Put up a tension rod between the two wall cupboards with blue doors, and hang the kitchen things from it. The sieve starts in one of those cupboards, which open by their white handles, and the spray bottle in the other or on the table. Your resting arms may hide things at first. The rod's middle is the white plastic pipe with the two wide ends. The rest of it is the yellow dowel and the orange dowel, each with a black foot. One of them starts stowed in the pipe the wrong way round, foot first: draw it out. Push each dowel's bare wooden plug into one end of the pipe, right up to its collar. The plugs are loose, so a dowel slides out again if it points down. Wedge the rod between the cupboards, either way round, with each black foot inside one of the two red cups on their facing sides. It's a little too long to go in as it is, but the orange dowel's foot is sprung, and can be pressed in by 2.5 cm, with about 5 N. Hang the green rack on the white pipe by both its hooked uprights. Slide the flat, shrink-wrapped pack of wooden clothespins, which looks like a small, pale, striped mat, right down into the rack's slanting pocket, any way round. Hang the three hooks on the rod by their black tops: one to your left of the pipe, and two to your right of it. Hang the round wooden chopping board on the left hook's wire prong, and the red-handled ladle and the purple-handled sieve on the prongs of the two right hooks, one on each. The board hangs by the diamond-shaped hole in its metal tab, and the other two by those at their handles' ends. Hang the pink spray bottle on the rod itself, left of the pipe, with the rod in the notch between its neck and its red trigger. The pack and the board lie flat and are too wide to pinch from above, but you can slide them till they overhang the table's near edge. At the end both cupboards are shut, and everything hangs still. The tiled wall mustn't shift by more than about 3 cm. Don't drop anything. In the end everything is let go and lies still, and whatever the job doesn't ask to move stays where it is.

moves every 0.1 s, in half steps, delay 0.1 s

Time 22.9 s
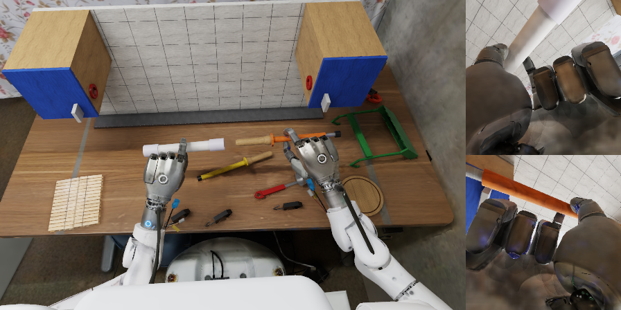C558 R538670364464545582496587451012e610651230 L469674359498540591491409540023e395660242

hold
R480500497500498500491
R460500494500496500491
R454500494
R460500496
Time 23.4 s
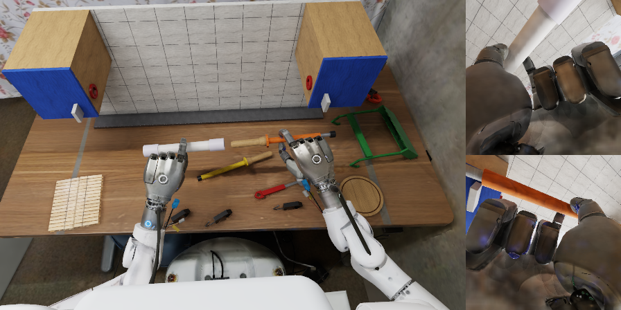C558 R533670363463545581497587451012e609652231 L469674359498540591491409540023e395660242

R464500496
R462500496
R454500498
R444502497
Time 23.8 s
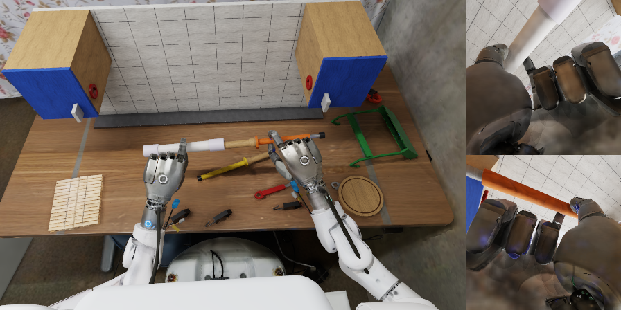C558 R526671363463545581497587451012e605656232 L469674359498541591491409540023e395660242

R438500497
R440502495
R460500496
R466500496
